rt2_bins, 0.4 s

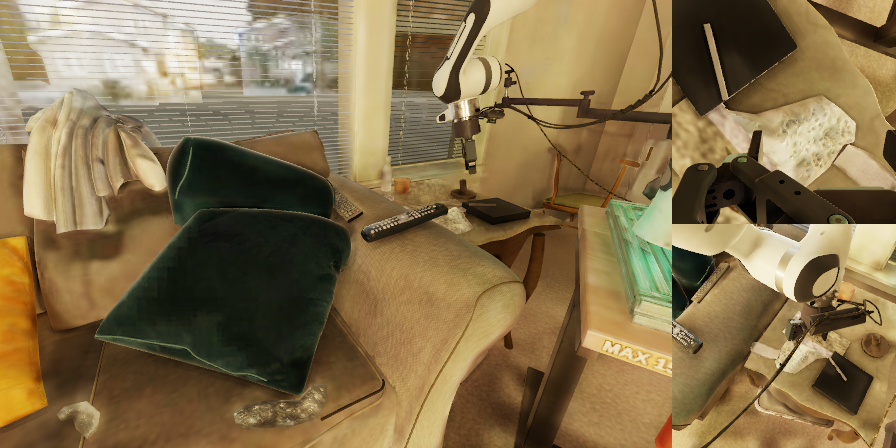R 435 -300 172, -27 3 -96, -32 94 12, 88. Camera 224 786 462, 51 -75 -42, -83 -56 0

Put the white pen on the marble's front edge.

0 103 81 81 109 145 154 0
